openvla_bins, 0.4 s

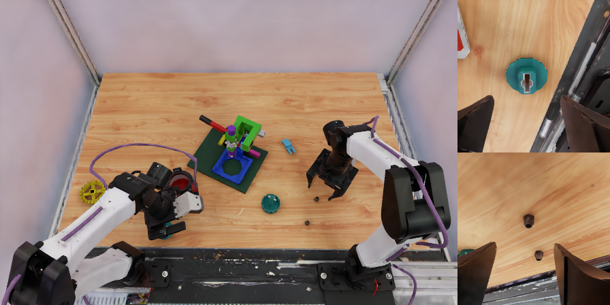R 280 112 975, 2 51 86, 79 52 -32, 65. L -185 200 919, 28 46 84, 22 82 -53, 73. Camera 954, -2 -52 -86

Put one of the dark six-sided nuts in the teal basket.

129 129 128 128 129 128 190 128 128 128 128 128 128 214
